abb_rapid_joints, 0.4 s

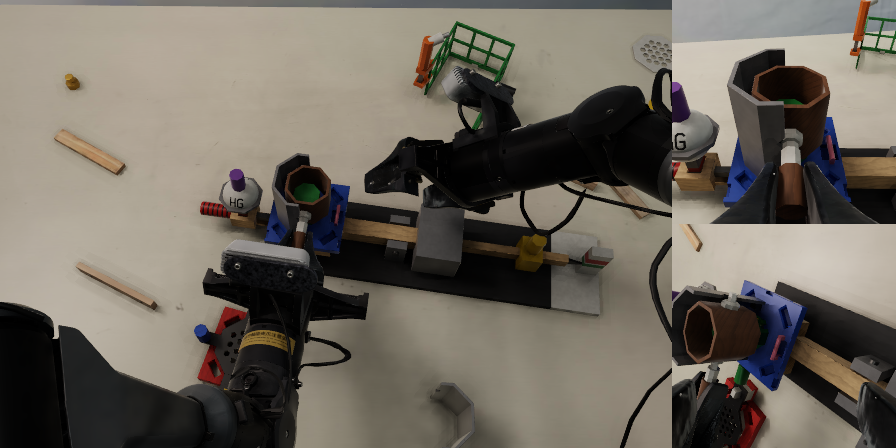R joints 17 98 -55 61 46 -33, 318 -62 142, 18 68 -71, 17 -73 -66, 90. L joints -73 107 -31 -69 -63 17, 270 53 106, 93 -15 -33, -16 -99 0, 15. Camera -4 23 705, 44 -2 -90, -1 -100 1
T_ROB_R: MoveAbsJ [16.5,97.7,-54.9,61.5,45.5,-32.9], vmax, fine, tool0;
T_ROB_R: g_MoveTo 90.2;
T_ROB_L: MoveAbsJ [-72.7,107.0,-30.5,-69.1,-63.2,17.2], vmax, fine, tool0;
T_ROB_L: g_MoveTo 14.5;

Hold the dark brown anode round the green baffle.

T_ROB_L: MoveAbsJ [-72.6,106.3,-30.3,-68.7,-62.9,17.5], vmax, fine, tool0;
T_ROB_L: g_MoveTo 0.0;
